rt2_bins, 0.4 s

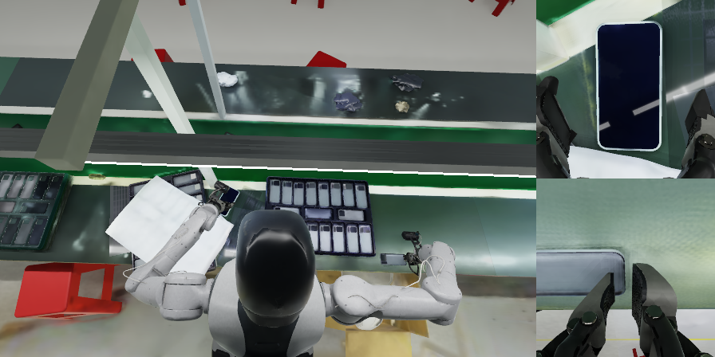R 163 -701 17, 0 0 -100, 0 -100 0, 14. L 432 229 74, 61 -21 -76, -41 -91 -8, 100. Camera 54 9 1323, 37 0 -93, 3 -100 1

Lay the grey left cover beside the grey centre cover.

0 130 134 174 128 128 128 225 128 128 128 128 128 128 44
